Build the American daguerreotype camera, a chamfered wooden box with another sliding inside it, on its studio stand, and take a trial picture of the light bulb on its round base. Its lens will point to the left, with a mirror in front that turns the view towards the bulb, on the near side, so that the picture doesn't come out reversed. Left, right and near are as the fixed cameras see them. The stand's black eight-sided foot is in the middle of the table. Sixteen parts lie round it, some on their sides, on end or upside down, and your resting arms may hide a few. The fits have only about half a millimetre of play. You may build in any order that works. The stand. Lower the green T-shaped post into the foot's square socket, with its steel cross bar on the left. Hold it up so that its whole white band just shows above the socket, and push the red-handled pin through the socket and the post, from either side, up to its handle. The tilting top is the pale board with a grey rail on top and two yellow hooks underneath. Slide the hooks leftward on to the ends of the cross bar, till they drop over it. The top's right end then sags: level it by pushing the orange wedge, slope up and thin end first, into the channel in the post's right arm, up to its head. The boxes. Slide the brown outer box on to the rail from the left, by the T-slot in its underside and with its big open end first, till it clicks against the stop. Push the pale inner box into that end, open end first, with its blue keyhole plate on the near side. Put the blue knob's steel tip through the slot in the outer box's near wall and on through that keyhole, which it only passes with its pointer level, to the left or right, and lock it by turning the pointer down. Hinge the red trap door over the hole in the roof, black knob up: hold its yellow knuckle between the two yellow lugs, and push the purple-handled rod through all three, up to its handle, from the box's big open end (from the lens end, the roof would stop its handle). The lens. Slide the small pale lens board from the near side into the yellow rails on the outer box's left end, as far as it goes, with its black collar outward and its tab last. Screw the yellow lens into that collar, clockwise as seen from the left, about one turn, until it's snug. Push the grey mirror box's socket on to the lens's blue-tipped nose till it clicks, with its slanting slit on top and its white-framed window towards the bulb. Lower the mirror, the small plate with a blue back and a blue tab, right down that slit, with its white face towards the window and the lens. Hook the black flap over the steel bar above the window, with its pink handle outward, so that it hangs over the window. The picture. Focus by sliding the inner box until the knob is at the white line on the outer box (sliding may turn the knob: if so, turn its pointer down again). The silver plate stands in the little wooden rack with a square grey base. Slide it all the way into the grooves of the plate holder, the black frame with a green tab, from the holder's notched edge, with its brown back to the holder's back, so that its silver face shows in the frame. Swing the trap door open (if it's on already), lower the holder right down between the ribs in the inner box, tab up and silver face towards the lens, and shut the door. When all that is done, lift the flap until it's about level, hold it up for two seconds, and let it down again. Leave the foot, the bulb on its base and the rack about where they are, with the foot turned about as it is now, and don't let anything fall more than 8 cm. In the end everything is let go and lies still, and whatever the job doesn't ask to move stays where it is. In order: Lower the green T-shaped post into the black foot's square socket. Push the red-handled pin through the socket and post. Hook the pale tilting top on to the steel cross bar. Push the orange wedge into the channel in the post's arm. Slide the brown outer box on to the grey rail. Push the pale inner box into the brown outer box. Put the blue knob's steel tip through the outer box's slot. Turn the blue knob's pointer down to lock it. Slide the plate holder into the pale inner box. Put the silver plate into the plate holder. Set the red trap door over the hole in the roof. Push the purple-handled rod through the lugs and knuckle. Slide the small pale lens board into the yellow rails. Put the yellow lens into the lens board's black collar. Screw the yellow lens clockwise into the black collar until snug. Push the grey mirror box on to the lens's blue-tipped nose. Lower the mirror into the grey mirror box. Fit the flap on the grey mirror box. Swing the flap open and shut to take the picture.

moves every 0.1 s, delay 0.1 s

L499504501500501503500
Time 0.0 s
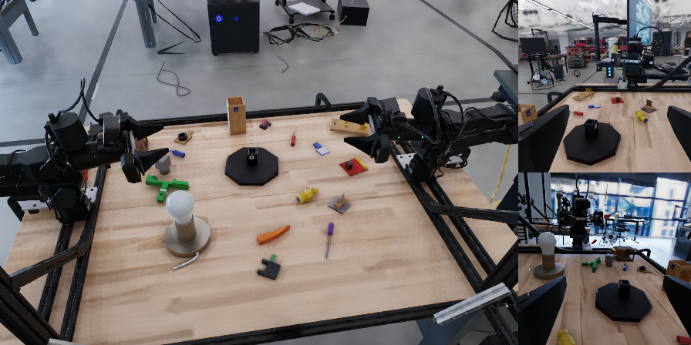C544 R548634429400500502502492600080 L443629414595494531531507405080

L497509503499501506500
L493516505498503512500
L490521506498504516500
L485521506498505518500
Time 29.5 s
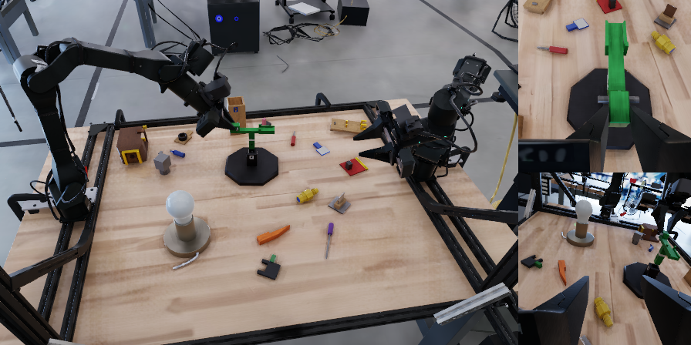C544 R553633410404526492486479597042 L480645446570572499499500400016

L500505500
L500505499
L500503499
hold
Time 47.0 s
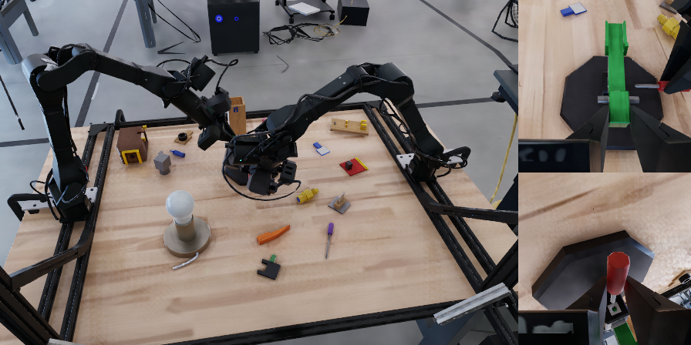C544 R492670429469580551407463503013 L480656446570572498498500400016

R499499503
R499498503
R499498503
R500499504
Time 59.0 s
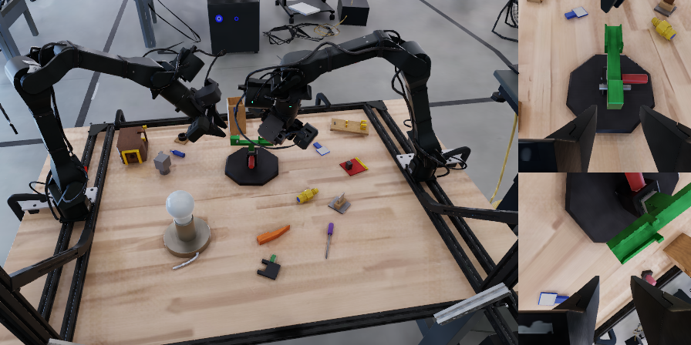C544 R513654453494592539425470559025 L474649446570571498498500400034

R537515557490526501500
R544516557489528502500
R549516554488528503500
R553517549488529504500
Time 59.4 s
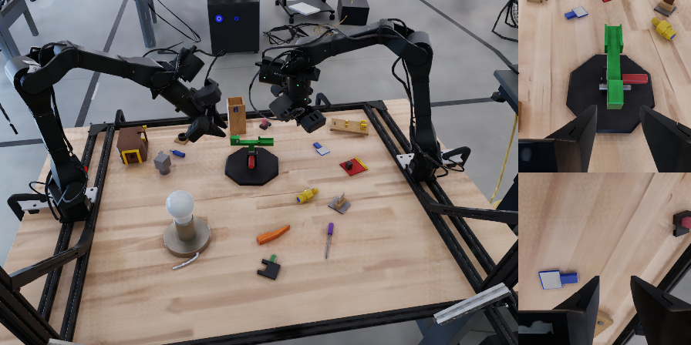C544 R530659475505597526454479586025 L474649446570571498498500400034

R556517541489530504500
R555515534490529505500
R553514527490527505500
R548512521492525506500
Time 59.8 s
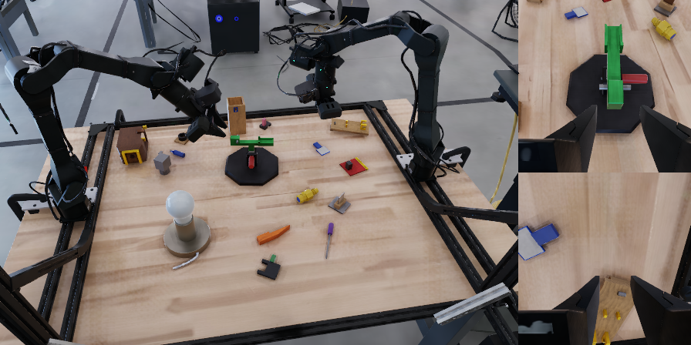C544 R549665489506599511489489599025 L474649446570571498498500400034

R542511514493522505500
R534508509494518505500
R525506506496513504500
R514503503498508502500
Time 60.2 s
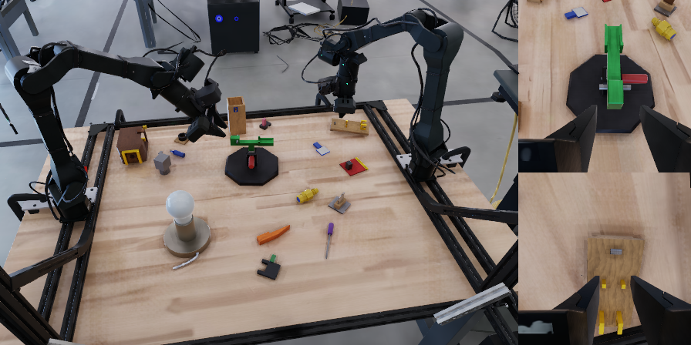C544 R566668494500600501520499598025 L474649446570571498498500400034

R505501500499503501500
hold
hold
hold
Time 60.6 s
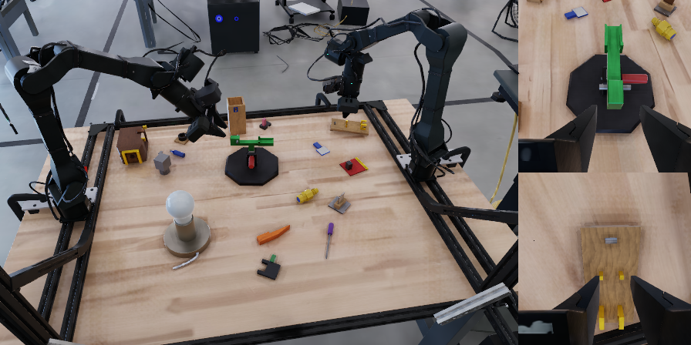C544 R567669494499600500523500597025 L474649446570571498498500400034

hold
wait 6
R500500500500500500540
R500500501500500500540
R500500500500500500540
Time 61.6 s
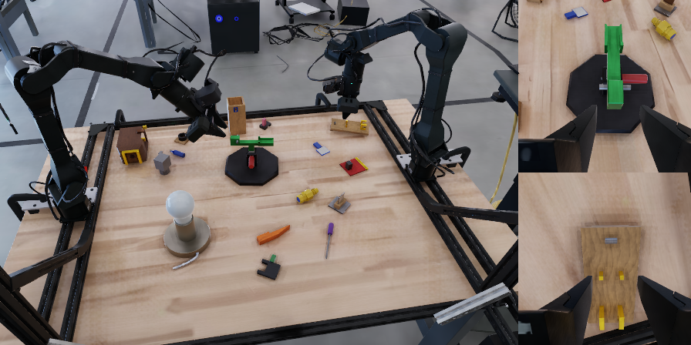C544 R567669494499600500523500597056 L474649446570571498498500400034

R500500500500500500524
R500500500500500500512
hold
hold
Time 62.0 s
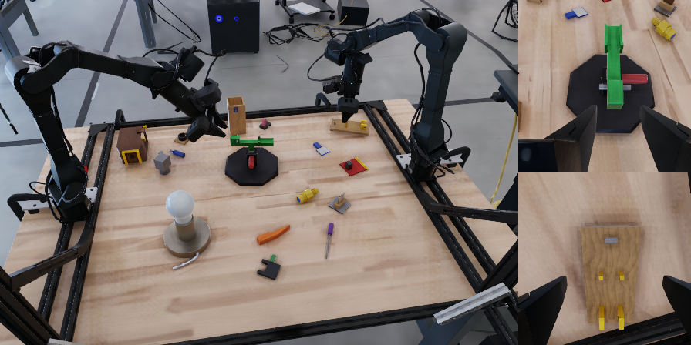C544 R567669494499600500523500597079 L474649446570571498498500400034

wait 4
R500502500
R499504500
R500508499
R500510499
R500511499499499499500
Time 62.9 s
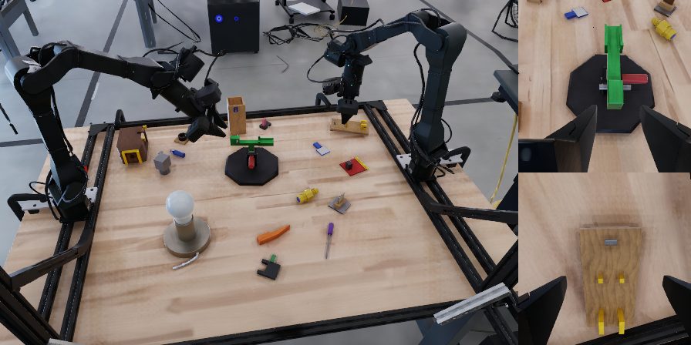C544 R567671494499600500523500597079 L474649446570571498498500400034

R500510500
R500508499
R500507500
R500507499
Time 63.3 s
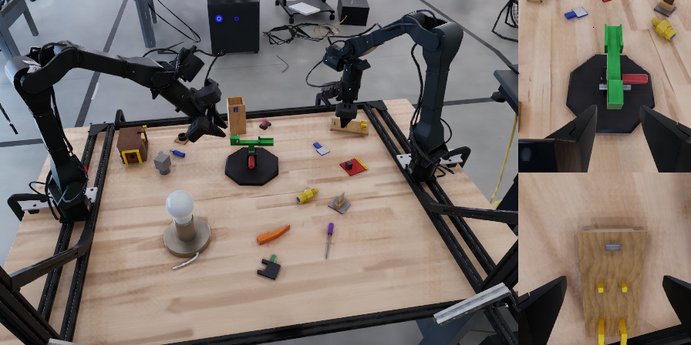C544 R567674494500600500522500597079 L474649446570571498498500400034

R500507499
R500506499
R501506500500499500500
R501506500
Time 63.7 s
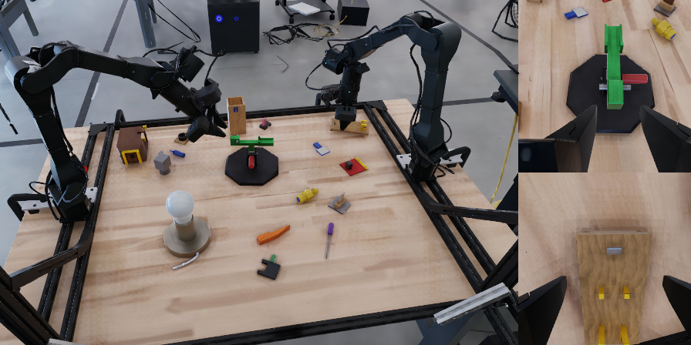C544 R567676494499600500522500598079 L474649446570571498498500400034

R501506499
R501506499
R500505499
R501506499
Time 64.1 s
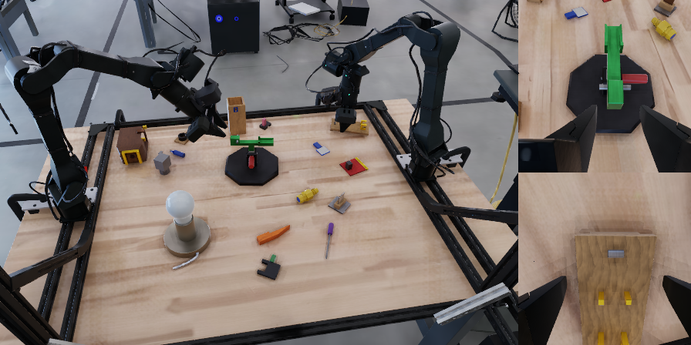C544 R567678494499600500521500598079 L474649446570571498498500400034

R500506499
R500506500
R500505500
R501504500
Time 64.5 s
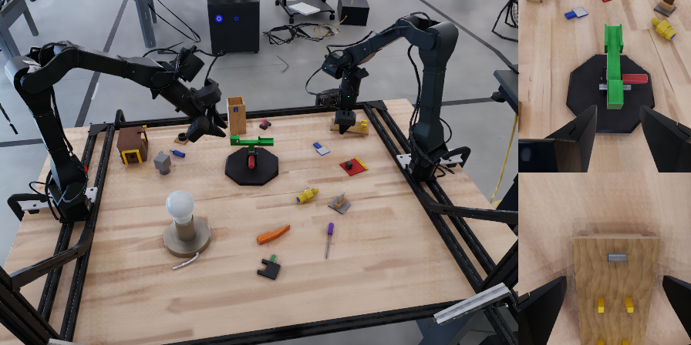C544 R567680494499600500521500598079 L474649446570571498498500400034

R501502499500500500460
R501502499500500500460
R500502500500500500460
R500501500499500500460
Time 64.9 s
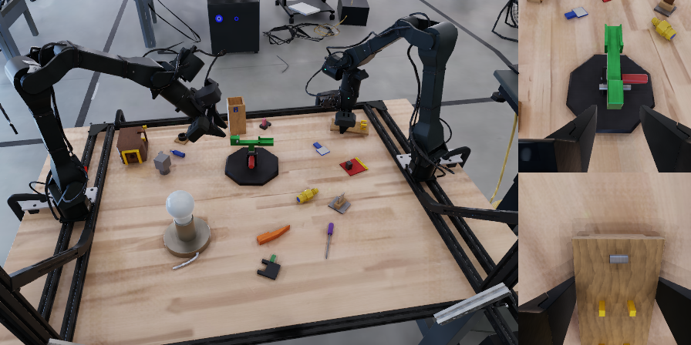C544 R567681494499600500521500598060 L474649446570571498498500400034

R501501499499500500460
R500500500500500500460
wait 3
R501502499
hold
hold
R500497499 L505499499500498500500
R500494499 L511495499501496499500
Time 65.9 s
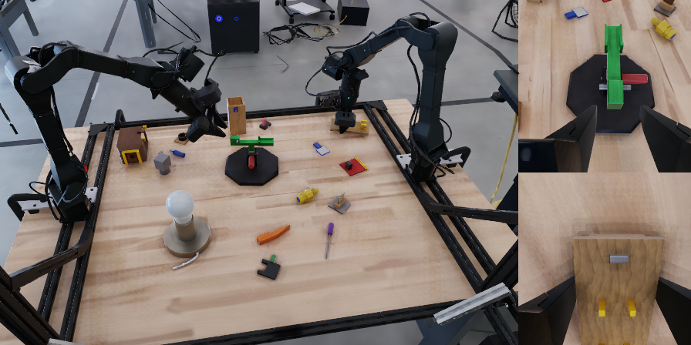C544 R567681494499600500521500598060 L474649446570571498498500400034

R501492500 L513495499501496498500
R499491501 L512495499500495498500
R499492500500501500490 L513495498500495498500
R498492500 L514495498500495498500
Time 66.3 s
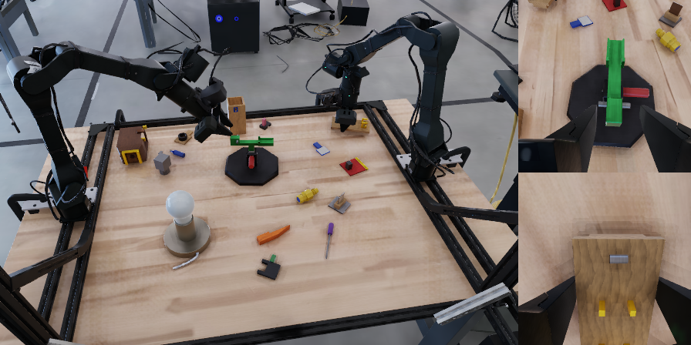C544 R567678494500600499521501598060 L480647446572570504505501400034

R499491500500501501490 L514494499500495498500
R499491500 L514494499500495498500
R499492500500501501490 L514493499501495498500
R498493500 L512495499500495498500
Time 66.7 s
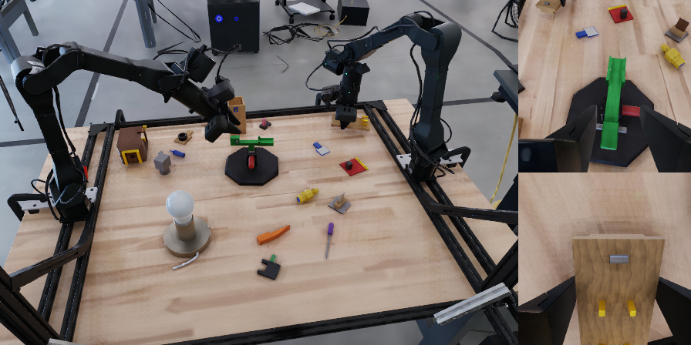C544 R567676493499600499522501598060 L485645445573568510511502401034

R498494499500503501490 L513495499500495498540
R497496498499504502490 L513495499500495498540
R497497498499505502490 L513494499500495498533
R497497498499505502490 L514494499501495498514
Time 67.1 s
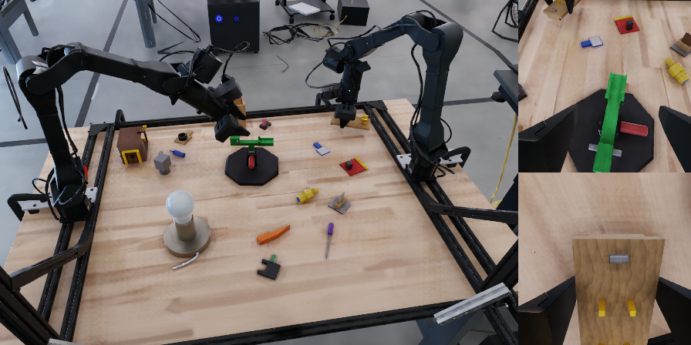C544 R566674492498600498527503596060 L490643445574566515518502402075

R497497498499504502490 L514493499501495498500
R496496498499504502490 L514494498500495498500
R496496498499504502490 L514494499500495498500
R496497498499505503490 L514494500500495498500
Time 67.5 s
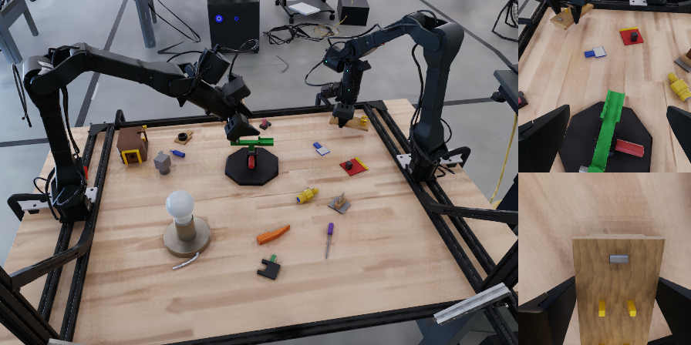C544 R565673491495600496533505594060 L496641444575564520524502403079

R496497497499505503490 L514494498500495498500
R497498497499505502490 L514493499501494498500
R497497497499505502490 L514493499501495498500
R497498497498505502490 L513494499500495498500
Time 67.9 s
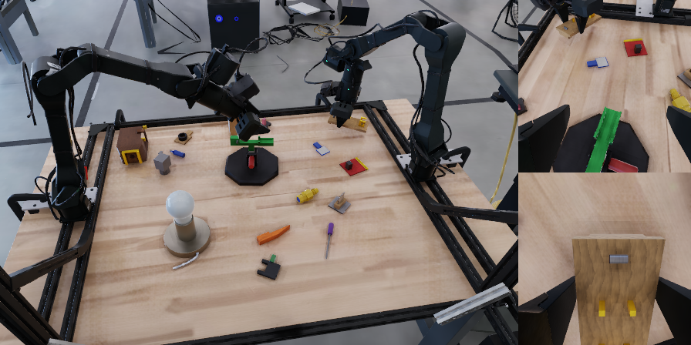C544 R564673490493600495538507592060 L501639444574562526531503405079

R496498497498506502490 L514494499500495498500
R496497497498506503490 L514494499500495497500
R497498497498505502490 L513494500501495498500
R497498496498504502490 L513494498500495498500
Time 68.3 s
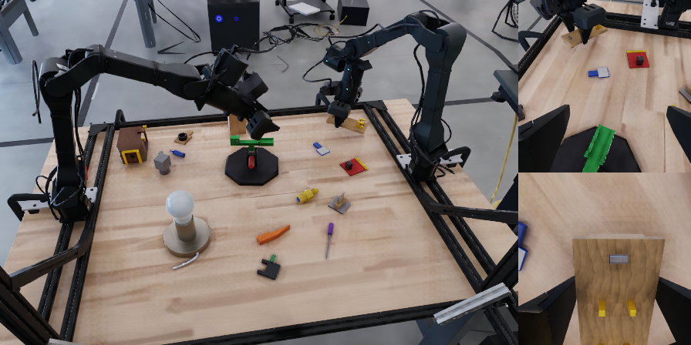C544 R563672489489599493546511588060 L507636443574559532538502407079

R496497497499505502490 L514492499500494497500
R496497497499505502490 L514494499500494498500
R496497496498505502490 L513494499501495498500
R497498497498505502490 L513494499501495498500
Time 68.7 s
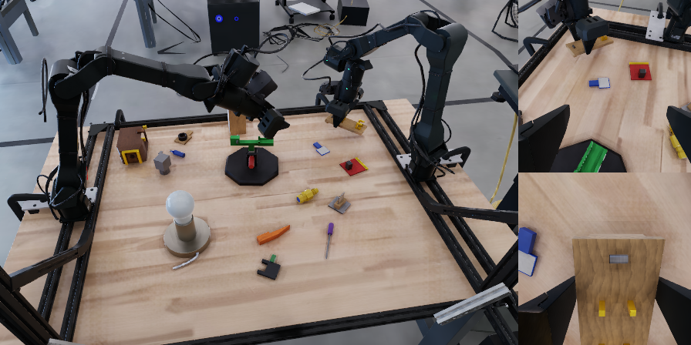C544 R562672487487599492551514585060 L512634443573557537544502410079

R497498497498505502490 L513494499500495498500
R497498497498505502490 L514494499500495498500
R496497497498505503490 L514494499500495498500
R496497496498505502490 L513493499500495498500
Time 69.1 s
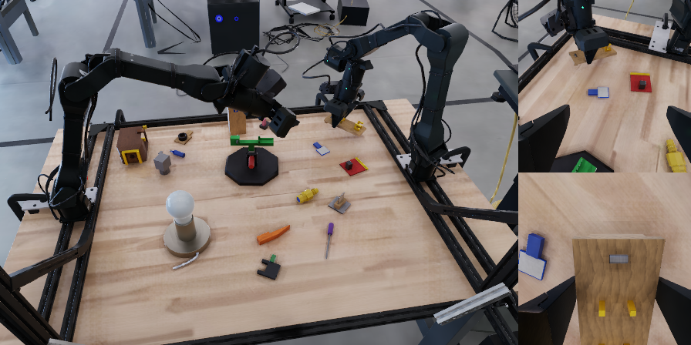C544 R561672486484598490556517581060 L517632442572555542550501413079

R496497496498505502490 L513493498500495498500
R497497496498506502490 L513494499501495498500
R497497496497506502490 L514494498501495498500
R497498497498505502490 L511495499500496498500
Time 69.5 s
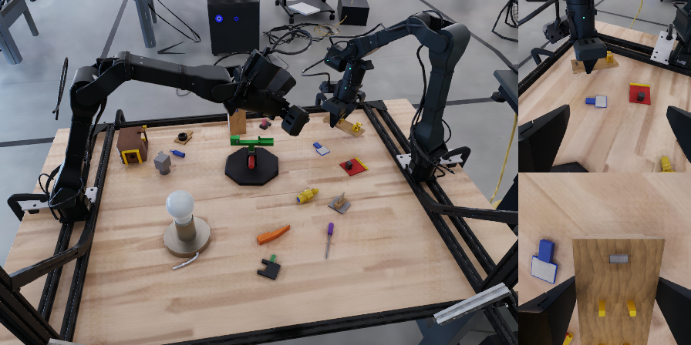C544 R559671484481597488562522575060 L523630441570552548556501417079

R495496496496508503490 L511494499500496498500
R493495492494511504490 L512495499500495498500
R493495493495510503490 L510495500500495498500
R493494492494512503490 L505497499
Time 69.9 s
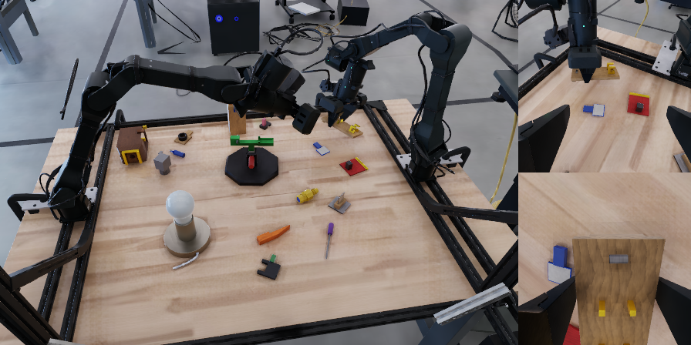C544 R557670482476596484571528565060 L528628441569550553561500421079

R491494490492514504490
R493495492494510504490
R494495492494510503490
R493493491492512503490
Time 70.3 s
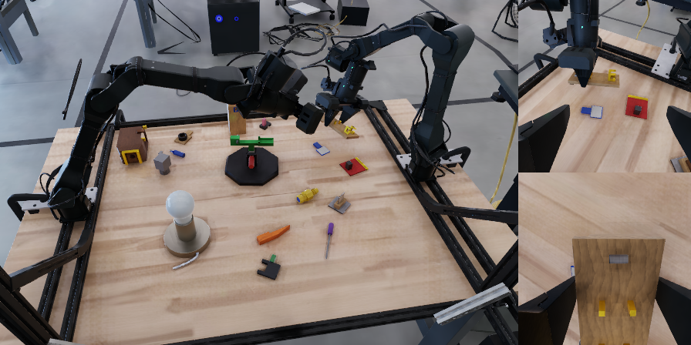C544 R555668478470593481578536552060 L528627441569550553561499421079

R494495493493510502490
R494494492493510502490
R494493491492512503490
R494494493493509503490
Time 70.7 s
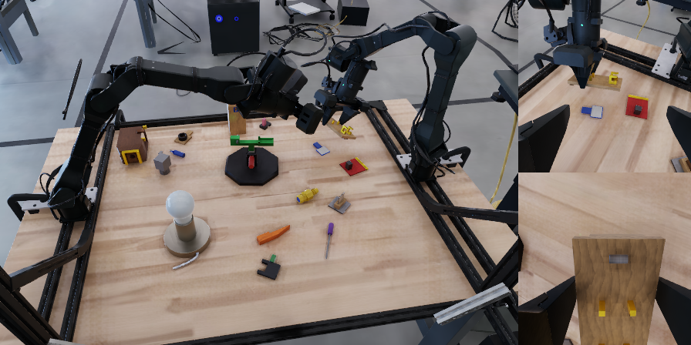C544 R552666475464590476584543533060 L528627441568550553562499421079

R494494492492510502490
R494492491491511502490
R495494492493509502490
R495494492492509502490
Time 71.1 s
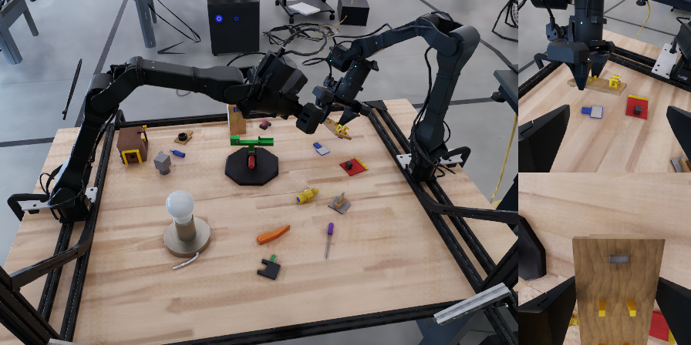C544 R550664472459587472587547517060 L528627441568550553562499421079

R494492490490511502490
R494493492492509501490
R495493492491509501490
R494492491490510501490
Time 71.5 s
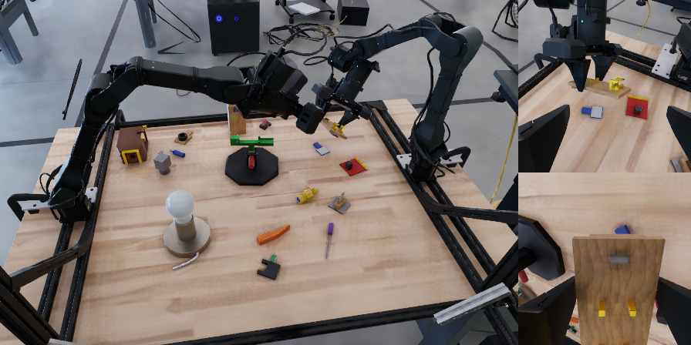C544 R548661468454583468587549501060 L528627441568550553562499421079

R496493493492509501490
R496492492491509501490
R495491491489510501490
R495492492491508501490
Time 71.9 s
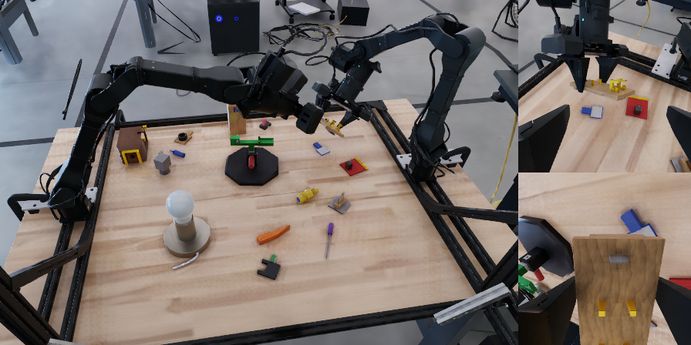C544 R546659466449579465586548484060 L528627441568550553562499421079

R496493492490508500490
R496491491488509500490
R496493493491508500490
R496492492490508500490
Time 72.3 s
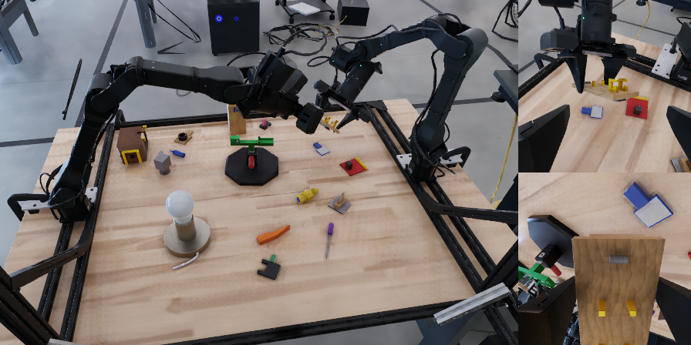C544 R545656462445574460583544466060 L528627441568550553562499421079

R496491490488509500490
R497492493491507500490
R497491493490507500490
R496491492489507500490
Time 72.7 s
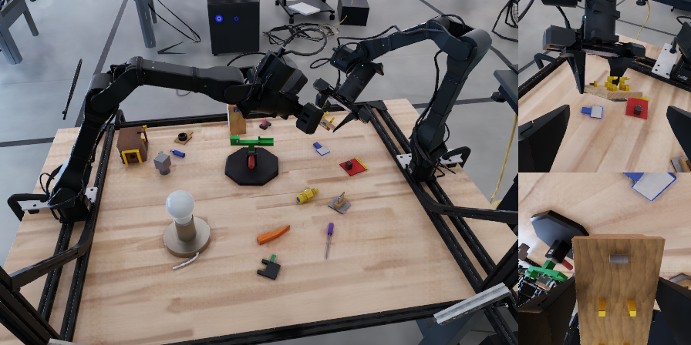C544 R543653459441568457579537451060 L528627441568550553562499421079

R497491492490506500490
R498492493491506499490
R498492493491505499490
R497492493490506499490
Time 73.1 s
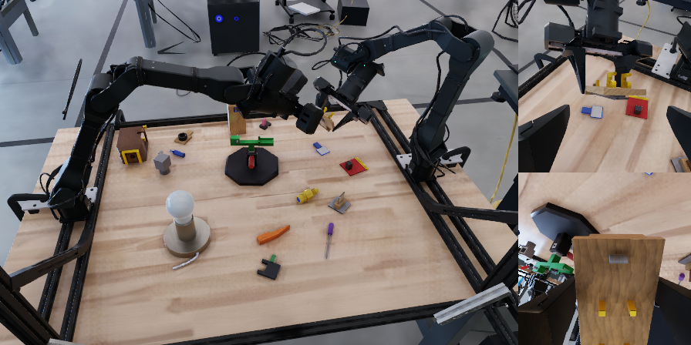C544 R542651456438564454575529440060 L528627441568550553562499421079

R498494495493504500490
R498494496494504500490
R498494496493504499490
R499494495493503499490
